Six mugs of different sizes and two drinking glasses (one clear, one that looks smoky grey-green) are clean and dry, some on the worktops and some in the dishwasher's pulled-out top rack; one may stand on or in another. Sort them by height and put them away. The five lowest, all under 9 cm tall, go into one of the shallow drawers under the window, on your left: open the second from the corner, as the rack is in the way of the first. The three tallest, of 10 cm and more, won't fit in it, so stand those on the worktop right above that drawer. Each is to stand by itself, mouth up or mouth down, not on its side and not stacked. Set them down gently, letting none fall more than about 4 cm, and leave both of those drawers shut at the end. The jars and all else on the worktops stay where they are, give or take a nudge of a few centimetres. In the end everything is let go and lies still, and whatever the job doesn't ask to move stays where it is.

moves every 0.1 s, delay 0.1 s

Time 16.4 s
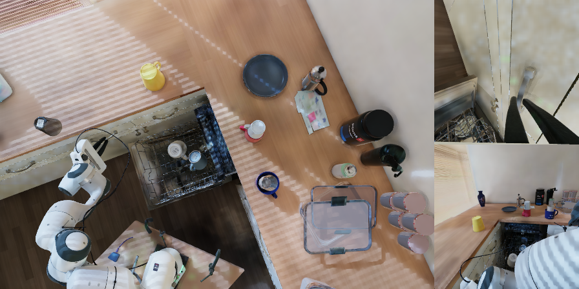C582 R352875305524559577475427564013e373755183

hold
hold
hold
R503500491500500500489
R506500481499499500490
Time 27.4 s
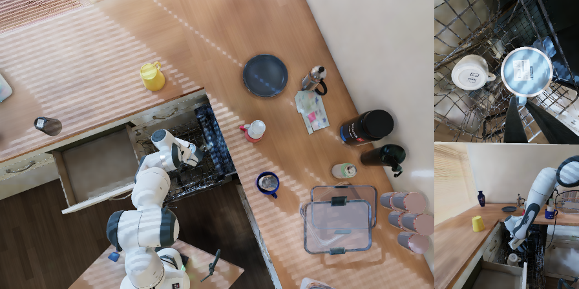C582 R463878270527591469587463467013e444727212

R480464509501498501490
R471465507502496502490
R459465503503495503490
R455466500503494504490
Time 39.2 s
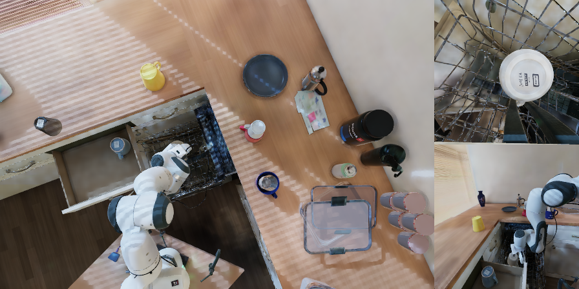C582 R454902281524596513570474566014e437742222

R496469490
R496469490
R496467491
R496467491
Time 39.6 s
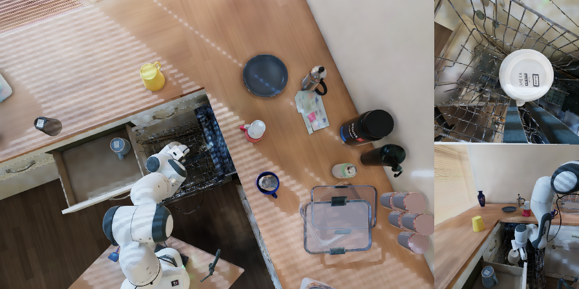C582 R452889278524596513570474566014e439730214

R496467491
R496467491
R489461494499499500490
R483456496498499499490
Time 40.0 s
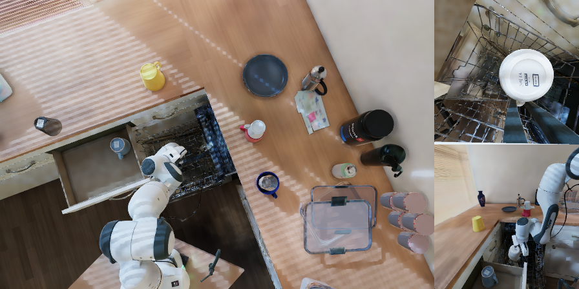C582 R450875275524596513570474567014e442719203

R476451498497499499490
R475451499497499499490
R477453499497500500490
R479455499497500499490
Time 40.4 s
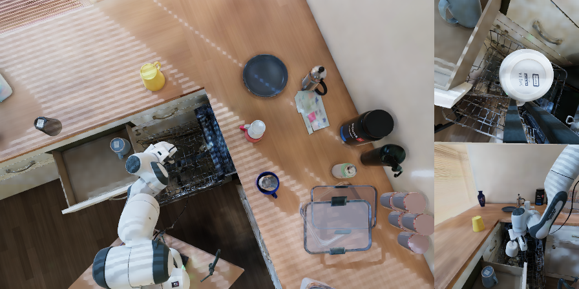C582 R441855274525596510568475569014e442709189

R483464500
R486473501498499499490
R495489501
R499497501
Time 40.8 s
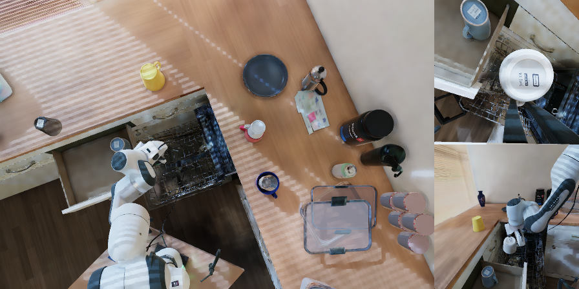C582 R434842274527596507567476570014e442705180

hold
hold
R500499502
R500499502
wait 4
R493500504e498501503
R474499512499500501490e492505511
R445499520497500503490e482510522
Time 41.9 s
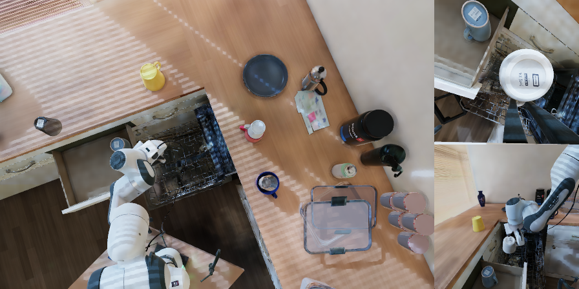C582 R434841274526596507567476570014e441705179

R417499521494499504490e472516529
R400500515492498504490e463520530
R390501504491497505490e458523527
R388502492490497505490e456524521
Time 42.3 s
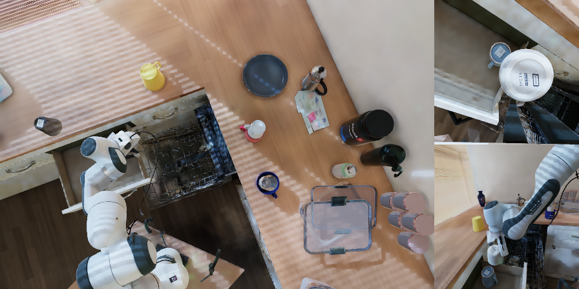C582 R396841281520598501566486573014e429711190

R398502482491497505490e458523514
R420502479492497504490e466519508
R453501485495498502490e480512503
R486499496e493505502
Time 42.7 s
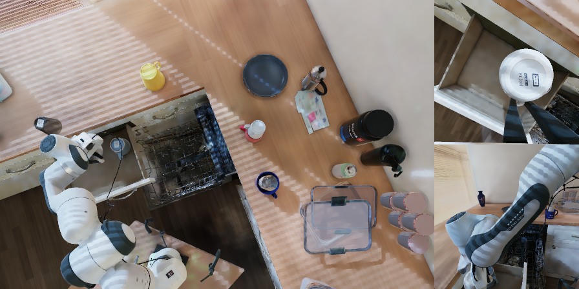C582 R357842273514599490563499578014e414720196

R502499502
R503499500
R499500497
R499499497
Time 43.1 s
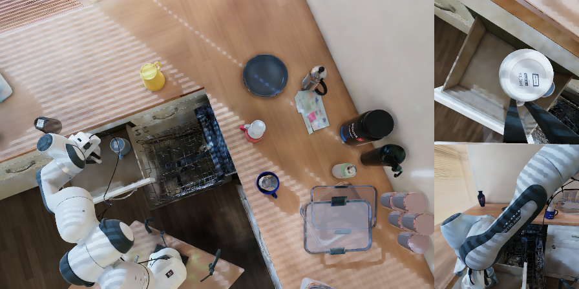C582 R356842274514598489563500578014e412721196

hold
hold
hold
hold
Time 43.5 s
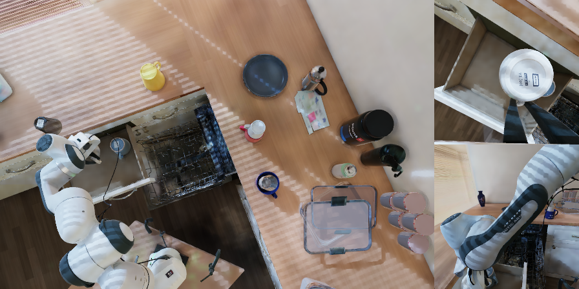C582 R356842273514598489563500578014e412721196

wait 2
R500511500
R500521500
R499530501
R499529502
R499526501
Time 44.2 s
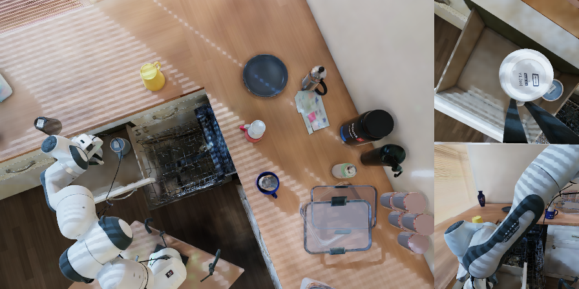C582 R356851273514598488563500578014e410724198

R500525501
R500527501
R501527502
R500526502
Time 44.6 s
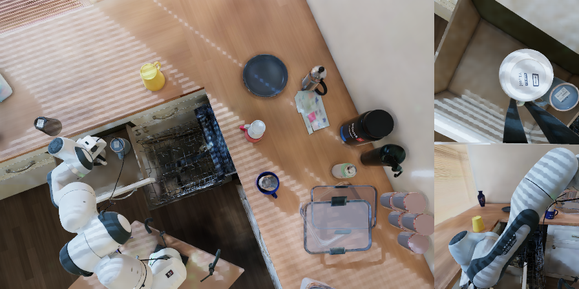C582 R356861272514598488563500578014e408728202

R500526502500499501490
R500520502
R500515502
R499505501500500500524
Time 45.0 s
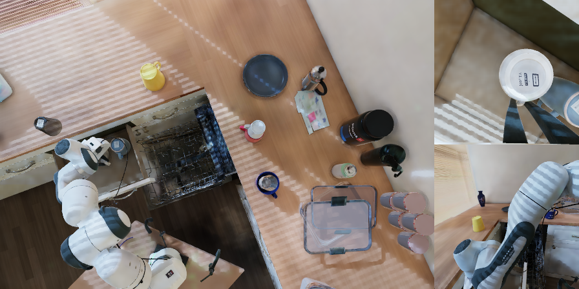C582 R356871272513598488563501578014e406733205

R498501501500500500524
R499501501500500500518
R501502499
R501503499
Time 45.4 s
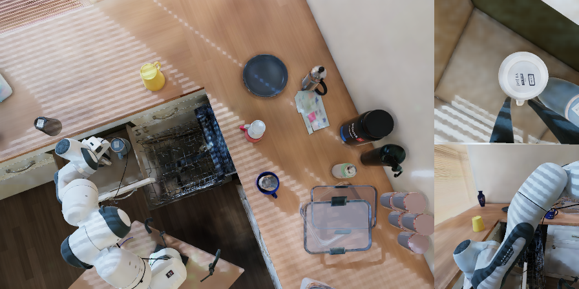C582 R356871273513599489563501578037e406733205

R501503499
hold
R499490501
R500479501
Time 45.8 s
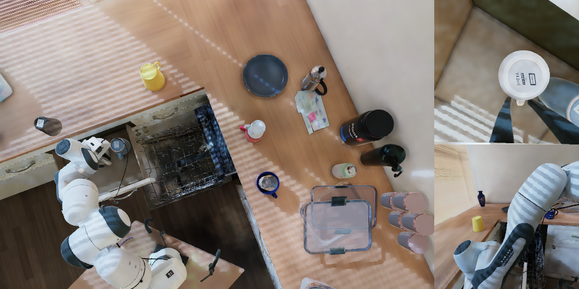C582 R356871273513599489563501578037e406733205

R500463499
R501457497
R509460496500503501523
R517465496501506502523
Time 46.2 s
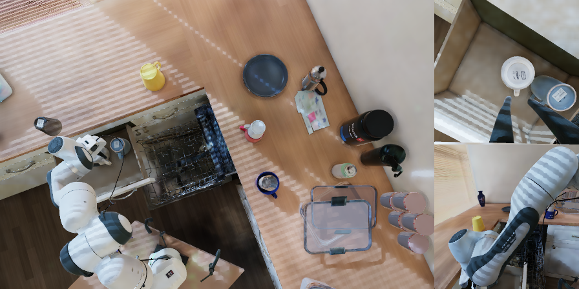C582 R356857273512599489563501577043e409726200

R522476496502506502529
R518482496502505502519
R508493496501503501509
R502499498
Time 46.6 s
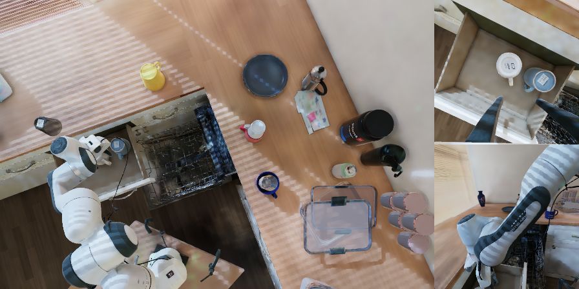C582 R363847272509599490569501573077e415718195

hold
hold
hold
R504499503e502500501
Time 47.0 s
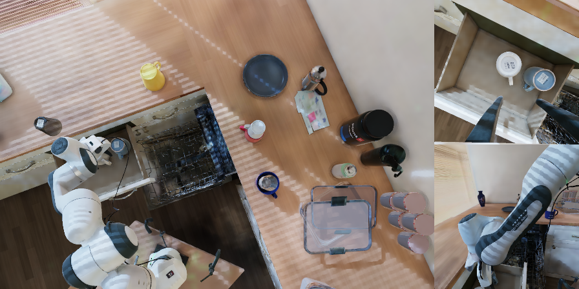C582 R363846272509599490569501572077e416718194

R515495512501504501500e508497501
R533489524502508503500e517494501
R552482533503512504500e526490499
R568478536505515505500e533487496
R581474538506517505500e537486492
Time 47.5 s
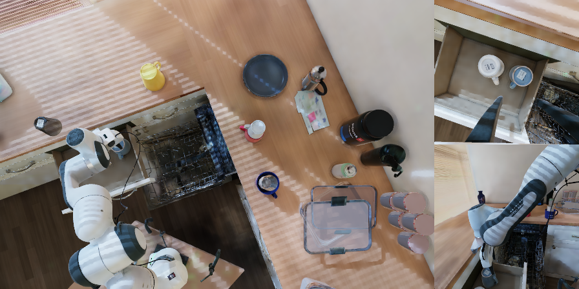C582 R379841284504600493579501561077e424715195

R596471536508519506500e539485487
R610468532509522506500e540485482
R621466522510524505500e539484476
R628465511510524503500e535485471
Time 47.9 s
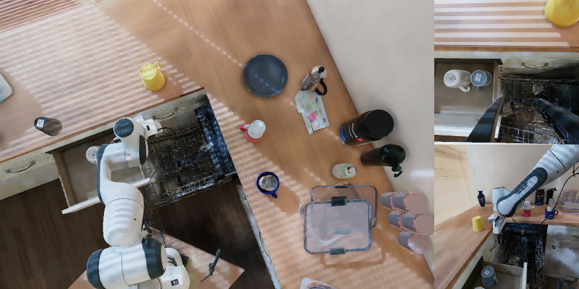C582 R423828299495600506595502532077e440709189

R632463498511525502500e530486467
R633462484512525501500e523487462
R632462469512525499500e516488460
R625463456512525498500e508490461
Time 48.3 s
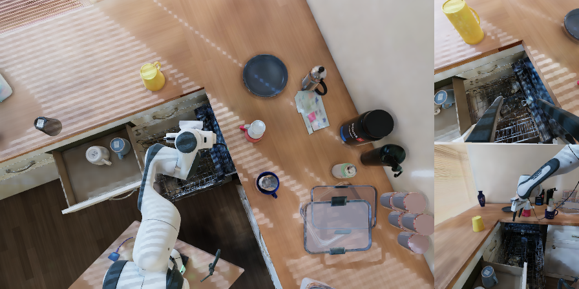C582 R481812298499597524600502494077e452704176

R614465446511524497500e501492463
R603468438510522496500e496493466
R590470435508521495500e492495470
R574473437507518495500e489496476
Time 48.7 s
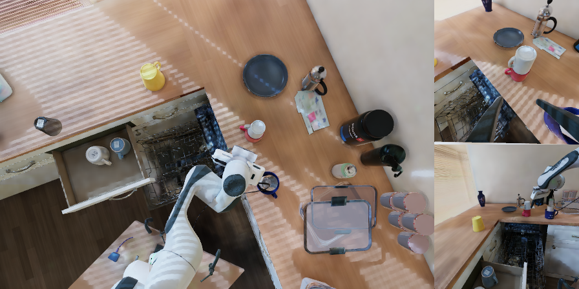C582 R530797275515592537591501459077e453701161

R558477442506516495500e487497480
R544482449504513496500e488498485
R529487462503509497500e490499490
R514493480502504498500e494499495
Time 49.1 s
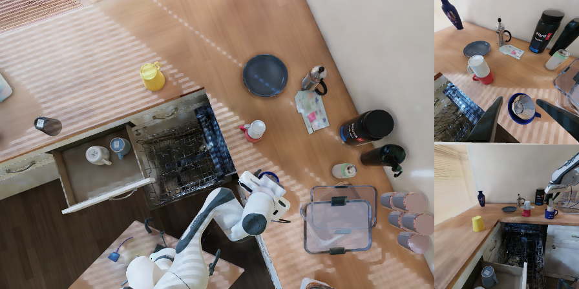C582 R553788253529588539580500440077e449700153

R503498494e497500498
R498501500
hold
hold
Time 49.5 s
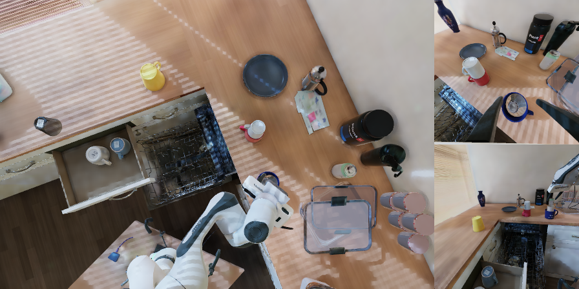C582 R557786248532586539578500437077e448700152

hold
R499509500
R499519500
R500526500500500501500
R501525501
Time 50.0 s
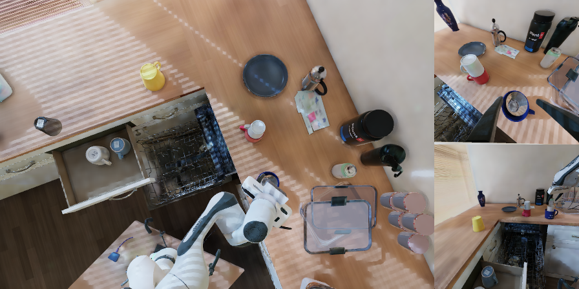C582 R556791248531587539578500437077e449700153

R501522501
R500522501
R500524501
R501523501
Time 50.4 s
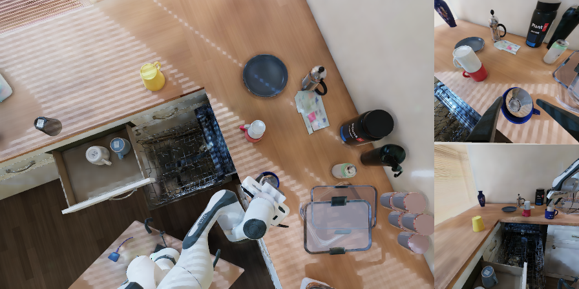C582 R557801248531587539578501437077e452700156

R501518501
R500514501
R500506500500500500460
R500502500500500500460
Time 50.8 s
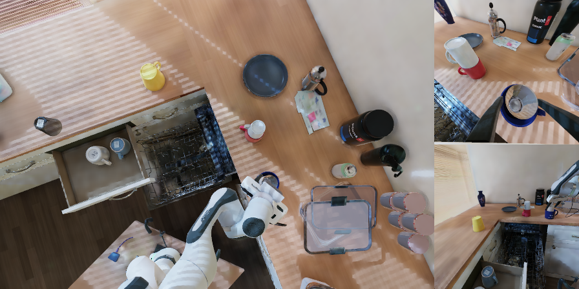C582 R557808248531587539578501437071e455701159

R500500501500500500460
R500500501500500500460
R500500501500500500460
R500487501
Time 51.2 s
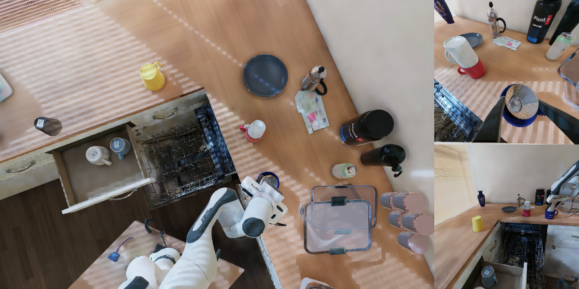C582 R557808248531587539578501437064e455701159

R500474501
R500454500
R500446498
R498445500499499500490
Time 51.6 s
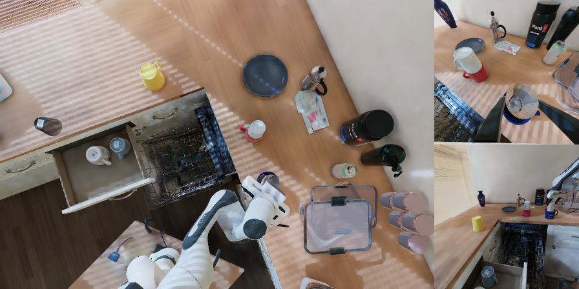C582 R557796248531587539578501437064e451700155

R496448502499498500490
R492460503499495500490
R490470503499493499490
R494486502500496500490
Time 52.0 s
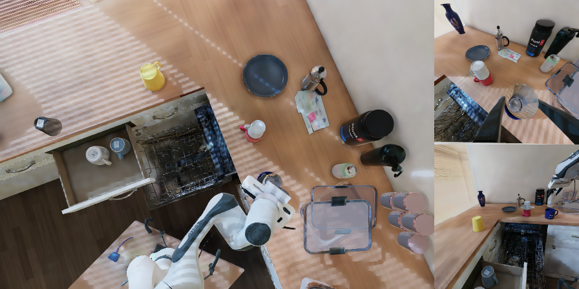C582 R554777249529587540581500441064e445699150

R498495501
hold
hold
R501497502
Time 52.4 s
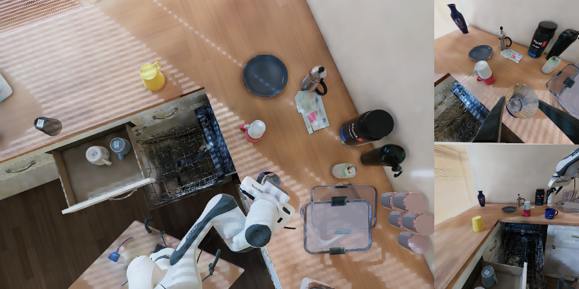C582 R553775249528587540582500443064e444699148

R501497501
hold
hold
hold
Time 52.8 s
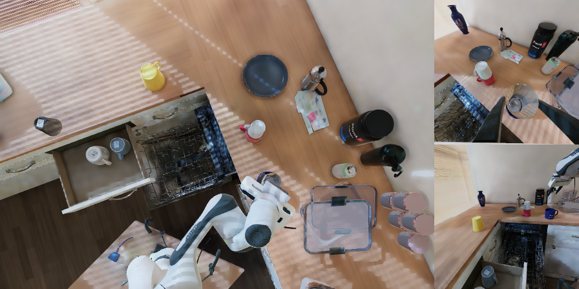C582 R553774249528587541582500443064e444699149

R497500506499498499490e502500502
R489501524499494499490e506500506
R475502550499489500490e513500514
R460504574499484500490e519501523
R442506591499479500490e520503531
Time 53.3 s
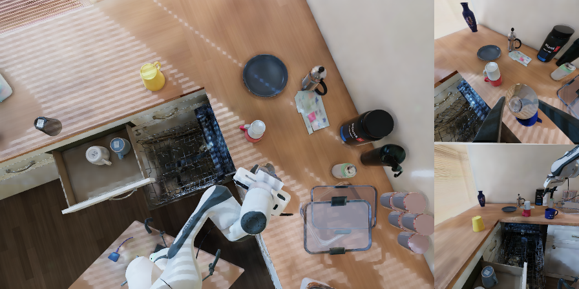C582 R545775263524587543589499454064e447700153

R422509601499476500490e518505538
R400512606500473500490e513508544
R378514605500470500490e507511550
R356516597500469500490e498515553
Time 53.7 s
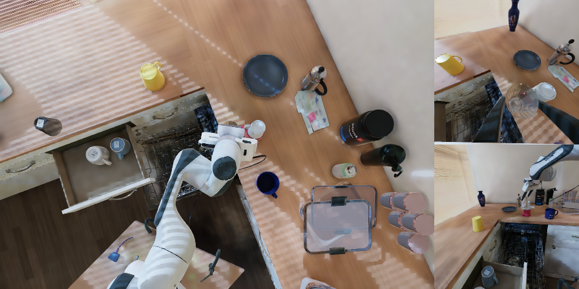C582 R507780305506588547600498491064e453702168

R413510554500483500490e496510532
R397513547500480499490e487512534
R356518548500472499490e478517542
R383514538500481502490e482515534
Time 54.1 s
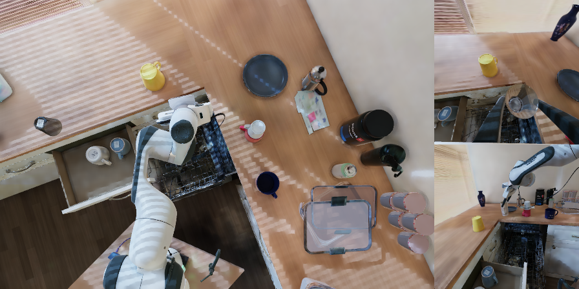C582 R469785327493588547598496521064e451706182

R386516524500483501490e478516530
R383517509500477499490e474517526
R385513506500483502490e474515522
R380518498501484502490e468518521
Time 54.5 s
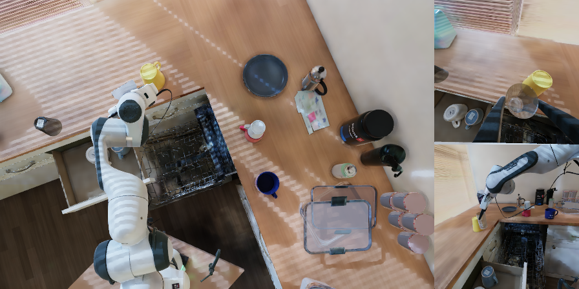C582 R401793338473588540583499556064e439714197

R405518488501481499490e472517516
R361519475499478501490e459523518
R367519470500482502490e458522513
R429515479500489500490e476515507
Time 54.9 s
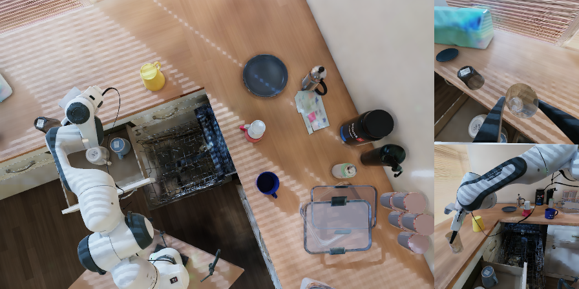C582 R348802329462587531563500577064e425722204

R474505492500494500490e491507503
R489500496e497502501
R496499499
R503500502
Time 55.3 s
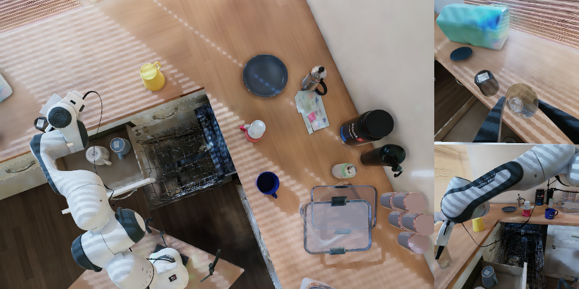C582 R335804325459587528556500583064e419725205

R502500501
hold
hold
hold
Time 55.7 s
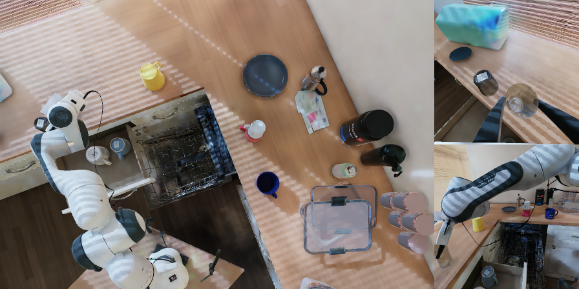C582 R335804325459587528557500582064e419725205

hold
R500508500
R499516500
R499517500
R499512501
R500502500501500500514
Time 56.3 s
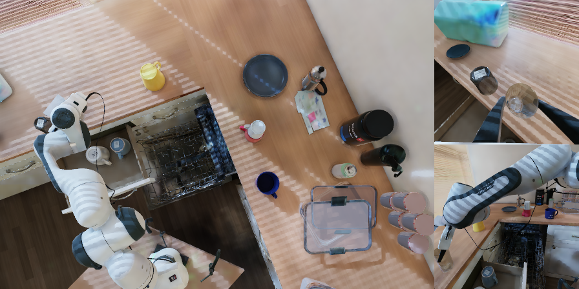C582 R335810325459587528557500582064e418727206

R500500500500500500515
R500500499500500500512
R501503498
R501502499
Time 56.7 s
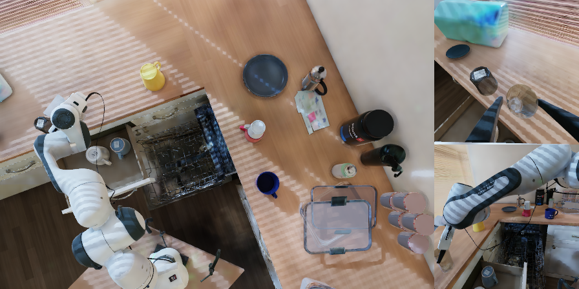C582 R335809325459587529557500582077e418727206

R501502499
hold
R501487500
R500473500
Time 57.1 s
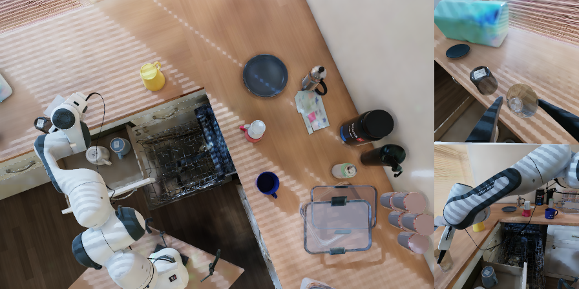C582 R335809325459587529557500582077e418726206

R500465499
R501470499
R500487501
R500498501
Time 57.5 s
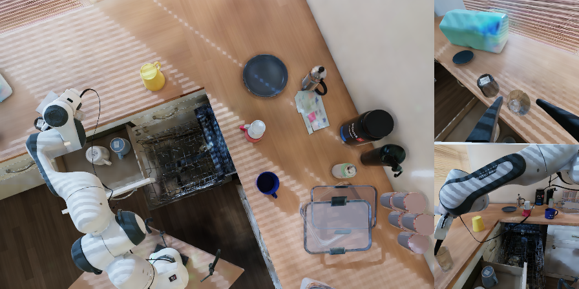C582 R335797325459587528557500582077e420724204

R500503500
hold
hold
R510499506500503500500e502500501
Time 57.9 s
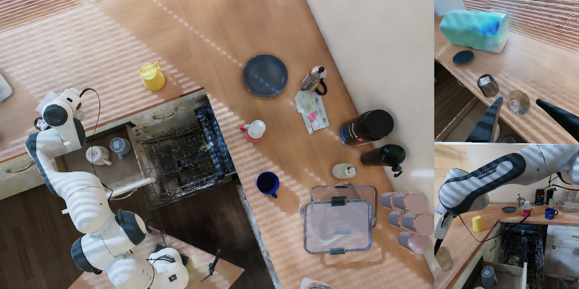C582 R335797325459587528557500582077e419724204

R539497519498509499500e511499503
R581495535495516498500e523498507
R622491545493523498500e534497508
R652488544492529498500e542497507
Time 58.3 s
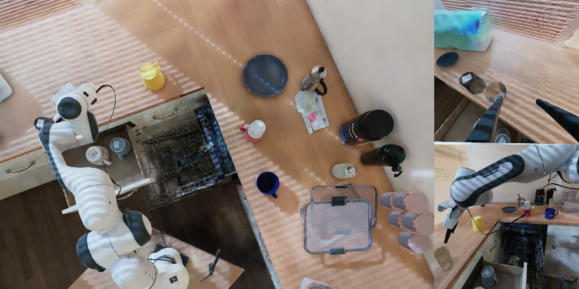C582 R359796336466589531571503570077e426723205

R673487532491534497500e546496504
R605492514494520498500e528498501
R613491503494522499500e529498499
R647489491491535499500e536497495
